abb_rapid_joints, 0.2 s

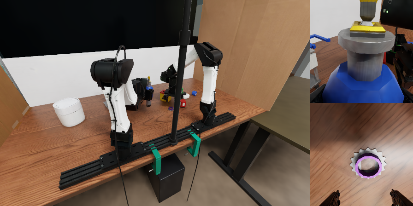R joints 16 97 59 -51 -2 61, 278 -168 61, 0 2 -100, -70 -71 -1, 47. L joints -34 87 19 62 15 0, 299 -2 184, 65 -75 -10, -75 -66 1, 54. Camera -386 284 528, 77 -37 -51, -43 -90 0
T_ROB_R: MoveAbsJ [15.9,97.4,59.1,-50.6,-1.6,60.5], vmax, fine, tool0;
T_ROB_R: g_MoveTo 46.8;
T_ROB_L: MoveAbsJ [-33.8,86.8,19.0,62.4,15.1,0.2], vmax, fine, tool0;
T_ROB_L: g_MoveTo 54.1;

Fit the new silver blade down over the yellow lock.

T_ROB_R: MoveAbsJ [16.0,97.5,58.5,-50.0,-0.4,60.3], vmax, fine, tool0;
T_ROB_R: g_MoveTo 45.5;
T_ROB_L: g_MoveTo 41.4;
